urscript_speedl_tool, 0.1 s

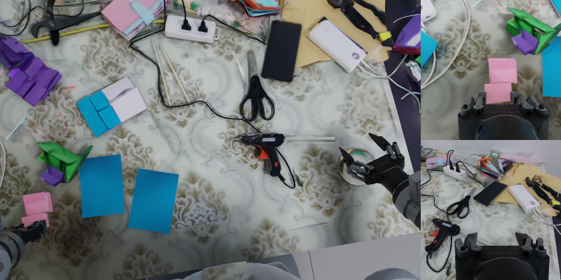R 325 1001 202, -32 65 69, 90 -1 43, 73. L -419 1105 26, -6 95 29, 98 0 18, 44. Camera 1149, 0 98 20, 100 0 0

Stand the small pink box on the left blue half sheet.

speedl(in_tool([0.023, -0.195, 0.105, 0.32, -0.80, -0.36]), a=5) # right
rq_move(135) # right
speedl(in_tool([0.044, 0.217, -0.142, -0.10, 0.03, 0.18]), a=5) # left
rq_move(147) # left
